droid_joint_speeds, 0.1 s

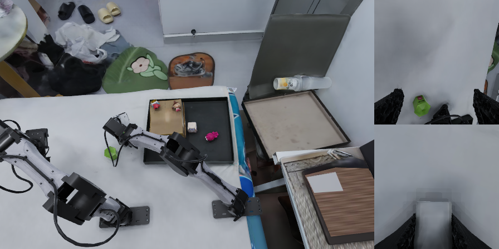R joints 56 144 118 -32 21 29, 386 234 15, 57 20 -80, 35 -94 2, 36. L joints 52 86 88 -68 12 -46, 238 476 227, 40 18 -90, 91 4 42, 78. Camera -111 -38 959, 48 -2 -88, -8 -100 -2

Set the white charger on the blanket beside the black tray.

[0.00, 0.01, -0.02, 0.04, 0.00, -0.01, 0.67, 0.00, 0.00, 0.00, 0.00, 0.00, 0.00, 0.17]
